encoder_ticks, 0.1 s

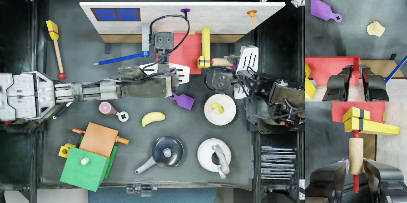R joints -15 -34 52 -30 51 -3, 142 -250 167, 48 28 -83, 86 1 51, 24. L joints 6 33 -31 18 87 -86, 111 -35 167, 32 1 -95, -1 100 0, 14. Camera 1 2 868, 2 -2 -100, 1 -100 2
1879,1660,2644,1706,2624,2008,24,2119,2421,1693,2251,3039,1074,14

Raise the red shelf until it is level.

1890,1670,2628,1705,2616,2011,0,2119,2421,1693,2251,3039,1074,0
